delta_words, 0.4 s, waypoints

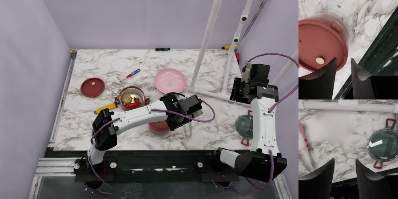R 415 749 433, 13 83 54, 97 -1 -23, 39. L 118 821 331, 23 95 22, 40 11 -91, 25. Camera 972, 1 87 49, 100 -1 0

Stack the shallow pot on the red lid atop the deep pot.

R right 0 tipaway 0 close 1 L left 11 up 18 near 4 tipnear 1 cw 1 tipleft 2 open 1
